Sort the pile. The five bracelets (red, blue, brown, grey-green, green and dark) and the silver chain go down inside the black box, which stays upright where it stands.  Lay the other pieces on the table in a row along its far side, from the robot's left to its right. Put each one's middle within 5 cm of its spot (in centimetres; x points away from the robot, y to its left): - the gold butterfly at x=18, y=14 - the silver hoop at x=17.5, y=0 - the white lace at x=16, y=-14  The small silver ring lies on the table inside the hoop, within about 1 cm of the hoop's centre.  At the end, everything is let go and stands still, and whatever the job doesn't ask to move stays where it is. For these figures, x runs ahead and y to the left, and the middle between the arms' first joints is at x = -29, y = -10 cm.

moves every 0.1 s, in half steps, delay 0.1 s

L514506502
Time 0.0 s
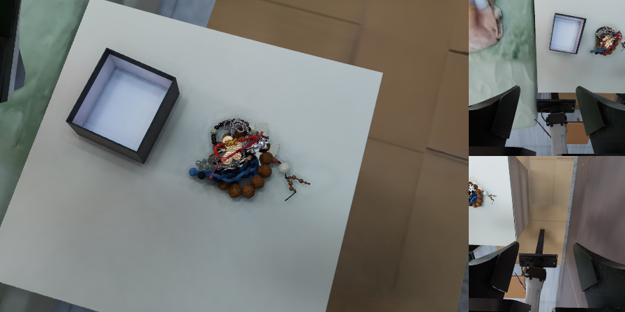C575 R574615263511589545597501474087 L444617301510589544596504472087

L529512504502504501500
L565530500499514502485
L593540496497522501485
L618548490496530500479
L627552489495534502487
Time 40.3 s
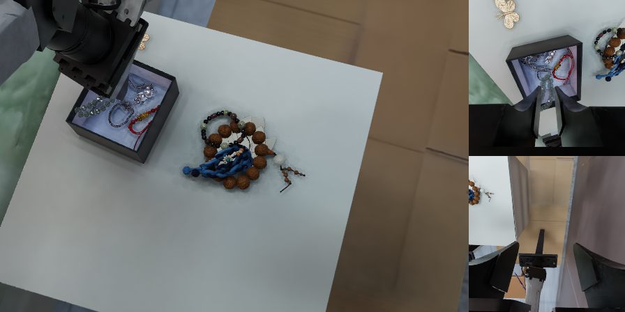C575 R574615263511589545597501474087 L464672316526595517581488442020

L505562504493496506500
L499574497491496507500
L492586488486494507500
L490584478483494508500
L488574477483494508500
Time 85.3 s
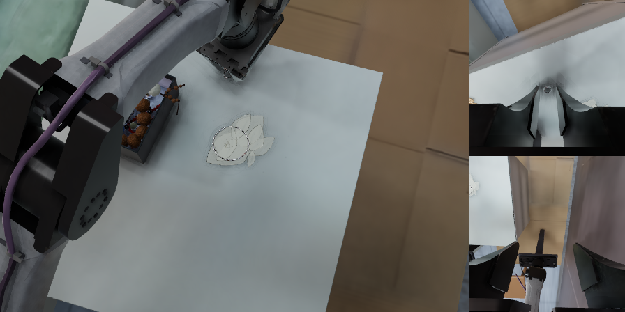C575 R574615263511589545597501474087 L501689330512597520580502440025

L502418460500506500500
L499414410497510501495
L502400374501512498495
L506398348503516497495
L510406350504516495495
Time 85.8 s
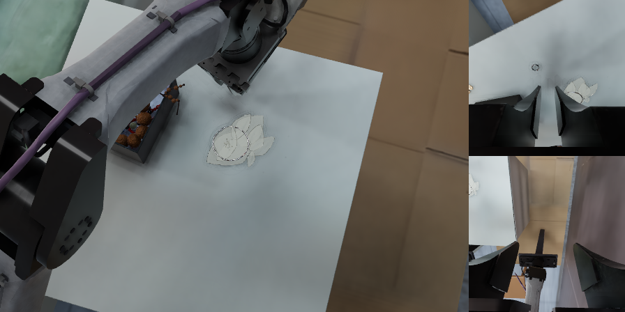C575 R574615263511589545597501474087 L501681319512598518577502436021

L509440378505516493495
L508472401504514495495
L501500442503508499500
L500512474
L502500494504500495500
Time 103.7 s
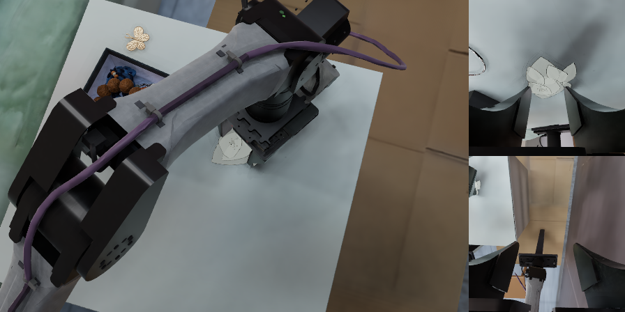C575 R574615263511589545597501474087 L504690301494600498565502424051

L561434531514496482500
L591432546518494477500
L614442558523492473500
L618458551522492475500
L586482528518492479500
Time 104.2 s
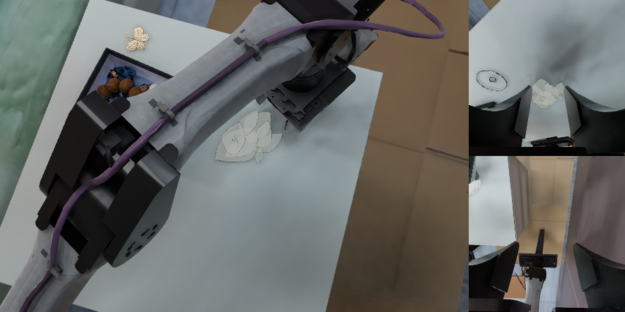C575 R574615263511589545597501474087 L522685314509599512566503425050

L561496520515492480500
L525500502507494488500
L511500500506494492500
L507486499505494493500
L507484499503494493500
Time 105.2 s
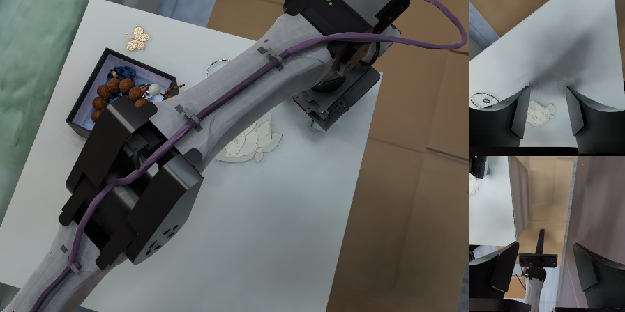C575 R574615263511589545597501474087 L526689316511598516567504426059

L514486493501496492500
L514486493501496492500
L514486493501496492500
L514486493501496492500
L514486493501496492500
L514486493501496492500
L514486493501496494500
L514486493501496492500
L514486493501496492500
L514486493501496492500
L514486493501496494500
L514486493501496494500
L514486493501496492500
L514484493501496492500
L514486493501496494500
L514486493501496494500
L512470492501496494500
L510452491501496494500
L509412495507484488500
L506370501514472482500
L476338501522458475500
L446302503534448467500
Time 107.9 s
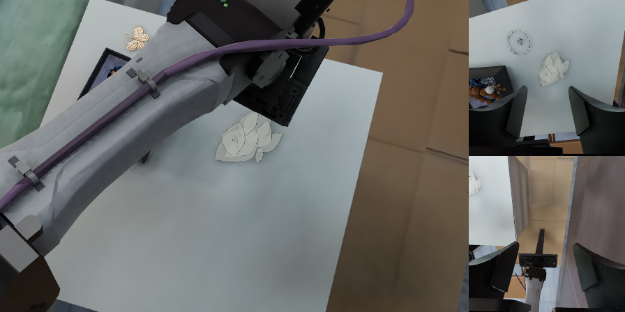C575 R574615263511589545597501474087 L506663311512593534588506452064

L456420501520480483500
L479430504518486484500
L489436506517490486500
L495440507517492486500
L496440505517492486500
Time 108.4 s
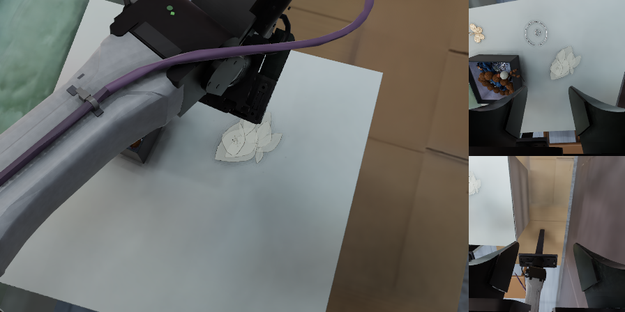C575 R574615263511589545597501474087 L499660310511592538591506459064

L496440505515492485500
L496438505515492485500
L498440506514494487500
L498454506511496490500
L498472504507498494500
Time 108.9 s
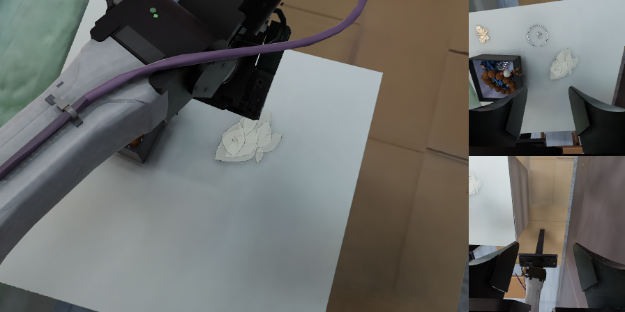C575 R574615263511589545597501474087 L499654311514589543593504462064

L501488503
L502496501
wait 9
L506510496495504502500
L510520491489510504500
L518544484476520509500
L524570475462530518500
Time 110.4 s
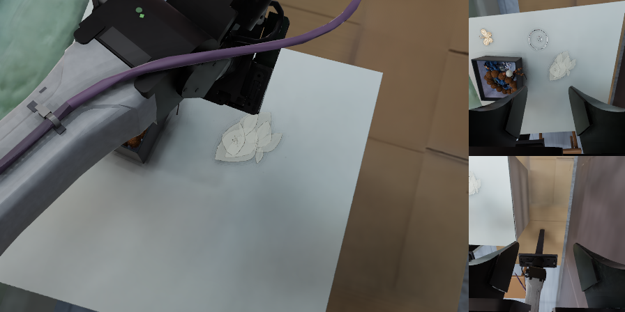C575 R574615263511589545597501474087 L499652311515588545593503463064

L528604464447542527506
L526624450437548536506
L521624441435550540506
L517616435437552540500
L508600436443546536500
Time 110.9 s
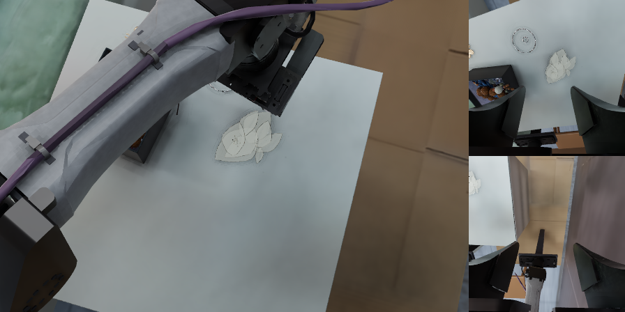C575 R574615263511589545597501474087 L507668312507598521581506442072

L495586441448540534500
L486572446458528526500
L479564452468518519500
L479550452472512514500
L480544455475510513500
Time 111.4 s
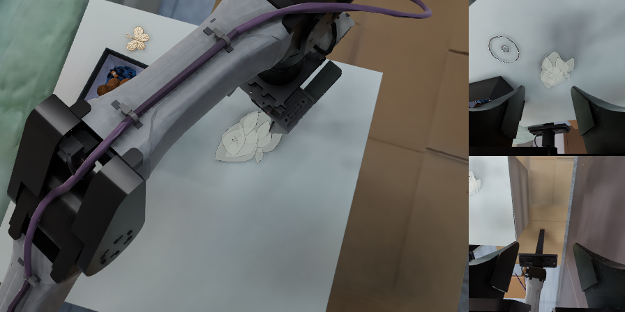C575 R574615263511589545597501474087 L508677310499600508572506431072

L484540456476508511500
L484540456476508511500
L484540456476506511500
L484540456476506511500
L484536461477506512500
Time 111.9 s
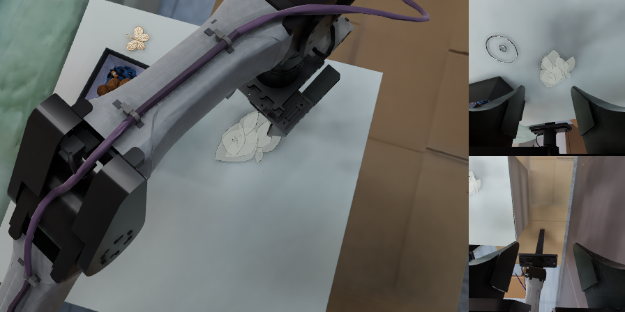C575 R574615263511589545597501474087 L507678308498600505570505429072

L487526468483504510500
L491512481489502506500
L495500491
L498496499
L499496502
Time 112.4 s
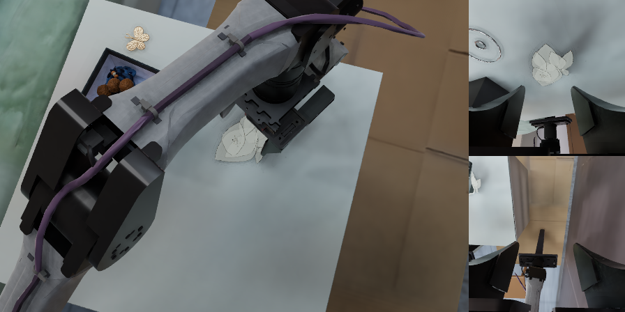C575 R574615263511589545597501474087 L506682304494600497569502427072

L500496504
L502498505
L502498505
L502498505
L502498505
L502498505
L502498505
L502498505
L502498505
hold
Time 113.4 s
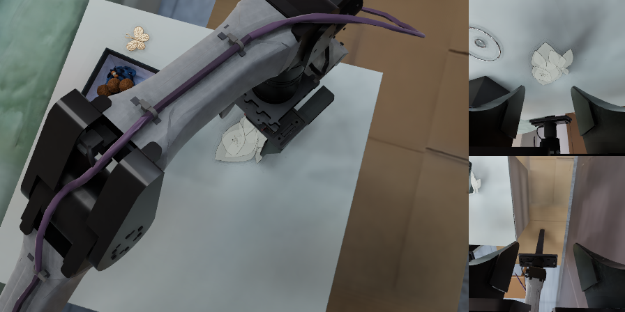C575 R574615263511589545597501474087 L506681304494600497569502427072

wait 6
L504514500503502497500
L509530499506502496500
L508546497506502496500
L506548496506504496500
L507538499506502496500
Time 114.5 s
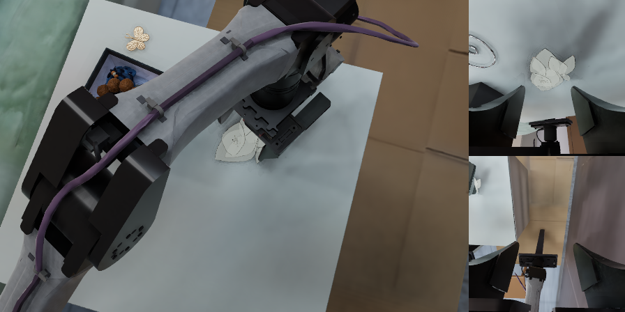C575 R574615263511589545597501474087 L505688303493600496568502427072

L505530498503502497500
L506516502
L504510500
L504510500
L504510500
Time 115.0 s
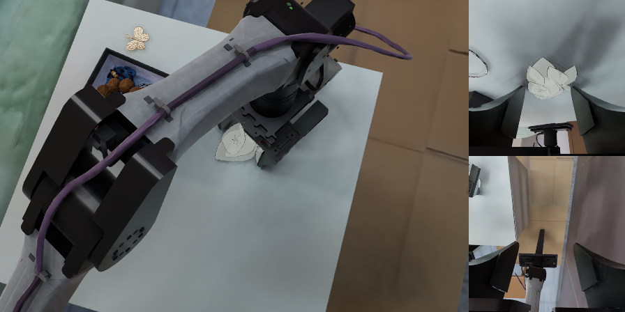C575 R574615263511589545597501474087 L505690302493600496568502427072

L504510500
L504510500
L504510500
L503510499
L501510498
L501508498
L501508498
L501510498
L501510498
L501510498
L501510498
L501510498
L501510498
L501510498503502499495
L501510498503502499495
L501510498503502499495
L500510500503502499495
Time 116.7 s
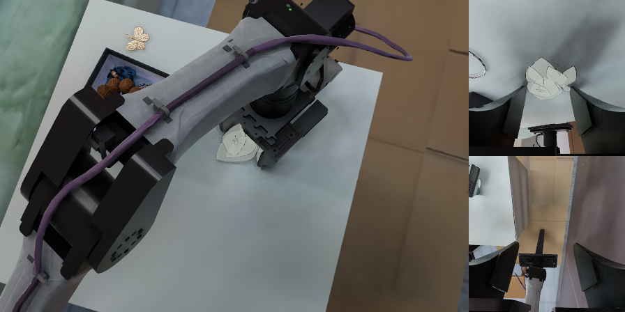C575 R574615263511589545597501474087 L505690302494600496568501427067

L500510500502502501495
L499510502502502501495
L499510502502502501495
L498510504502500501495
L498510506502500501495
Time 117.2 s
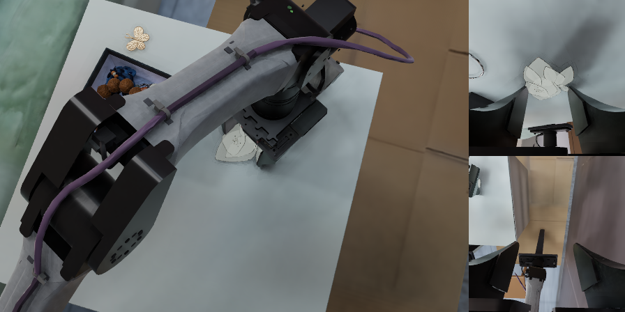C575 R574615263511589545597501474087 L506690302495600496568501427061

L497510503502500501495
L497510503502500501495
L497510503502500501508
L497510503
L497510503
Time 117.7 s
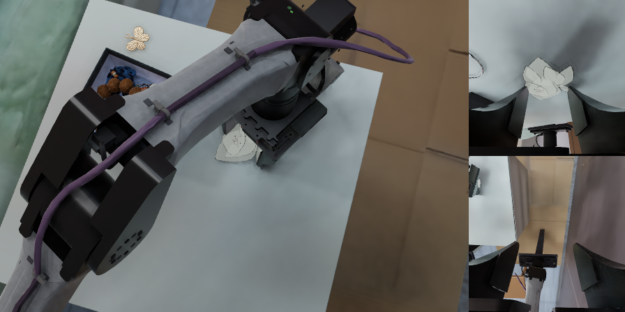C575 R574615263511589545597501474087 L506690302495600496568501427060

L497510503
L497510503
L497510503
L497510503
L497510503
L497510503
L497510503
L497510503
L497510503
L497510503
L497498503
L495488502
L506464507505500498500
L516442513509500493500
L555432534517500486500
L588426553522498479500
L609442560525498476500
L605472554522496479500
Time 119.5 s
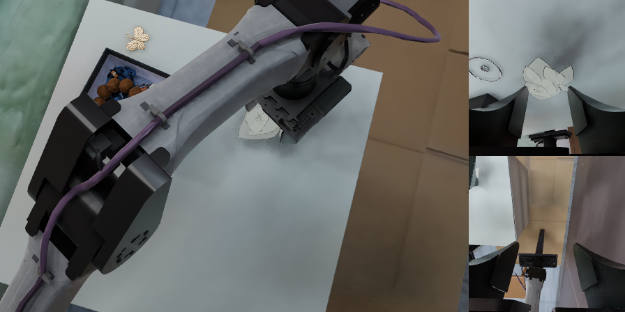C575 R574615263511589545597501474087 L517682310506600508567502426060

L571508533515494485500
L548524525513494486500
L518522510508494492500
L507518505503494497500
L507498505505494498500
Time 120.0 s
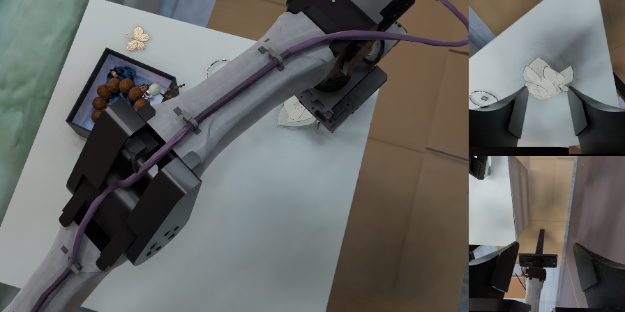C575 R574615263511589545597501474087 L527688314513598514567502426060

L507486505506494496500
L507486505506494496500
L507486505504496495500
L507480505503496497514
L507478505503496497514
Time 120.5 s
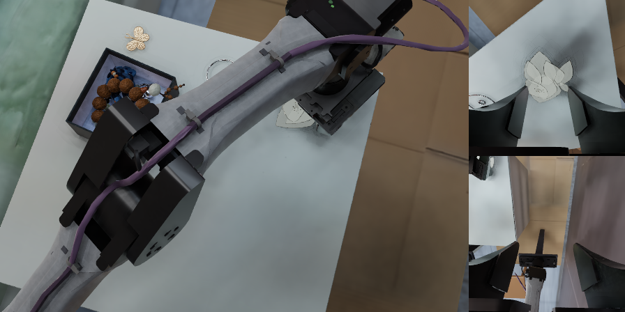C575 R574615263511589545597501474087 L527689314512598515567503426064

L507480503503496497510
L508480501
L507480503
L506482502
L503486503
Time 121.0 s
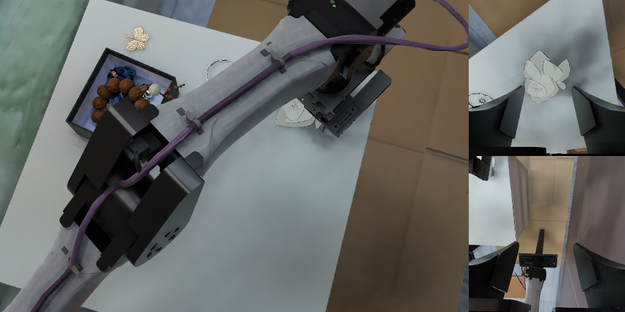C575 R574615263511589545597501474087 L528688315513598516569503427074

L500492500
L500492500
L498494499
L496496498
L496496498
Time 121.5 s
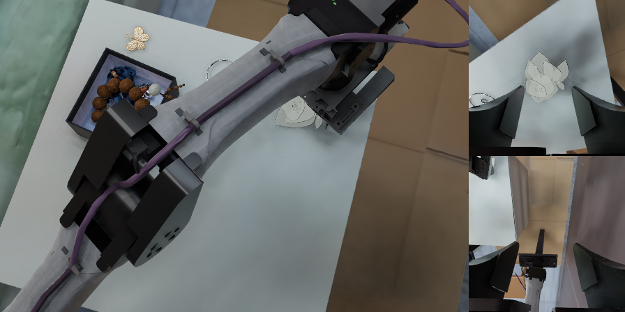C575 R574615263511589545597501474087 L529687315514598517569502427074

L497498497
L496498498
L498498499
hold
L496482498
L497466497
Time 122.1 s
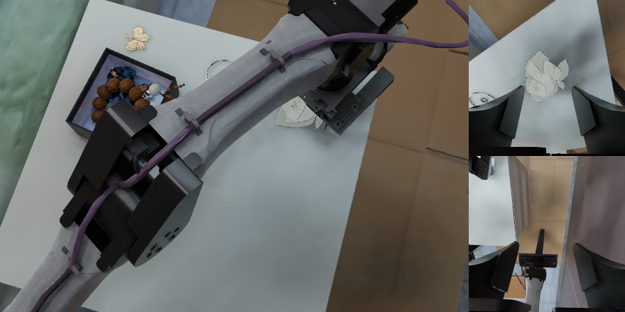C575 R574615263511589545597501474087 L528687315513598516569502427074

L496424505507488494500
L493388510514474487500
L460368511524460480500
L432362512531450474500
L394388503531448478500
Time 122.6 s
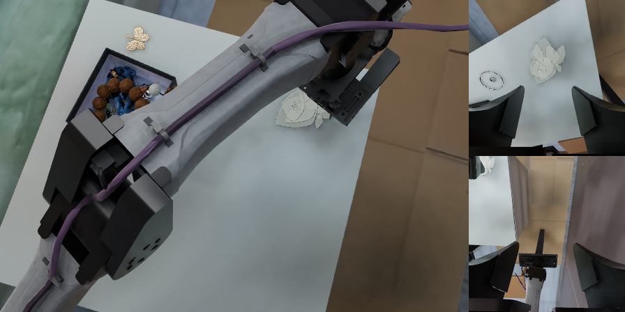C575 R574615263511589545597501474087 L526672313516596522576502435074

L383412513533448479500
L388446517528454486500
L402464515522462490500
L436480516518474493500
L456488516513482495500
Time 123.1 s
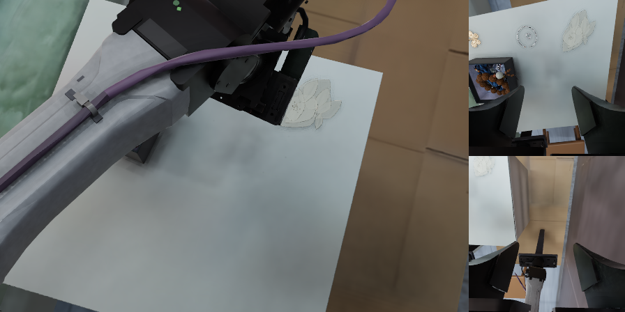C575 R574615263511589545597501474087 L503653309516591539590503457074

L481498520511488496500
L492506523508492497500
L497510523507494499500
L499510523507494499500
L499510523507494499500
L499510522505494498500
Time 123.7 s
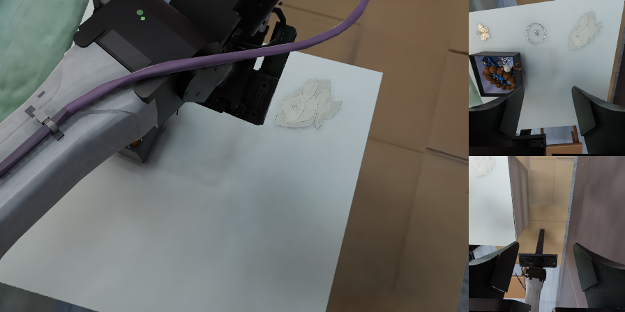C575 R574615263511589545597501474087 L499651309515589543592503461074

L498508519505496498500
L501506513
L501504507
L503502503
hold
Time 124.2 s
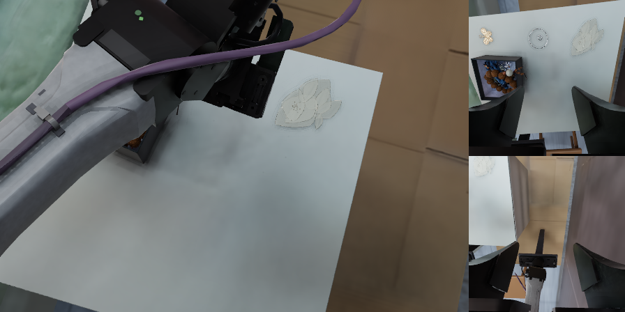C575 R574615263511589545597501474087 L499652311515588545593503463074

hold
hold
hold
hold
hold
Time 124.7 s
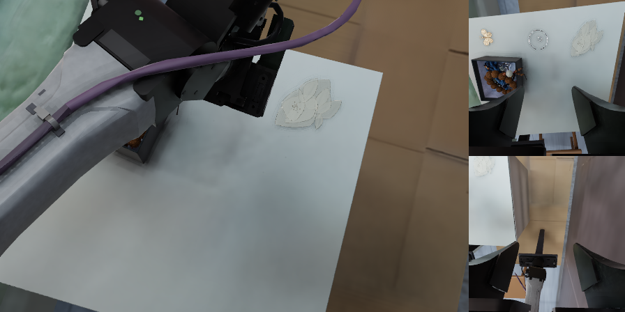C575 R574615263511589545597501474087 L499652311515588546593503463074

hold
hold
hold
hold
hold
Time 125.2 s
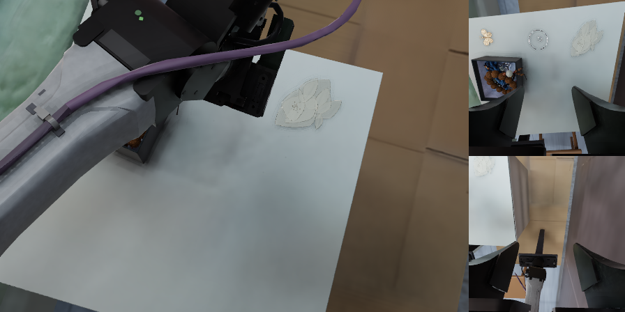C575 R574615263511589545597501474087 L499652311515588546593503463074

hold
hold
hold
hold
hold
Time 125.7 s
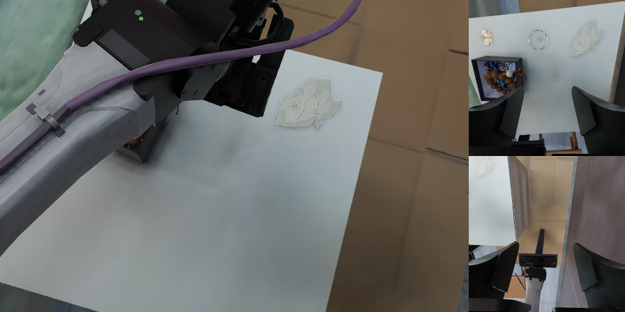C575 R574615263511589545597501474087 L499652311515588546593503463074

done
